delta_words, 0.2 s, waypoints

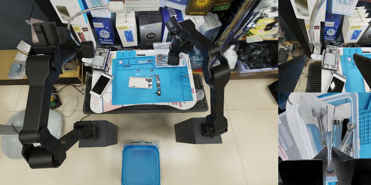R 193 740 476, 2 100 6, -16 6 -98, 4. L -271 505 372, -2 66 75, 100 -1 3, 85. Camera 788, -1 95 31, 100 1 0

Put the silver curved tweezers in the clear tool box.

R left 1 down 4 tipaway 0 close 4 L tipaway 0 open 1
